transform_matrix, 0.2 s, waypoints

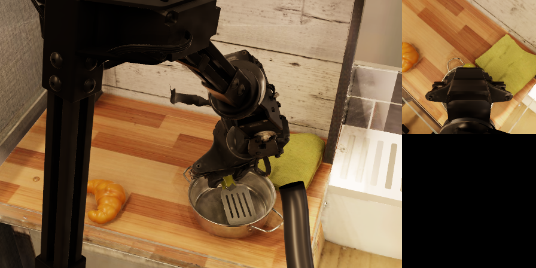R 305 -44 38, 36 33 -87, 66 -75 -1, 21. Camera -208 -183 564, 71 23 -66, 31 -95 0
matrix: 0.656 0.661 0.364 0.305 0.573 -0.750 0.330 -0.044 0.491 -0.007 -0.871 0.038; gripper: 0.021

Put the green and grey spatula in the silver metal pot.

matrix: 0.655 0.661 0.366 0.305 0.573 -0.751 0.329 -0.044 0.492 -0.006 -0.870 0.038; gripper: 0.000
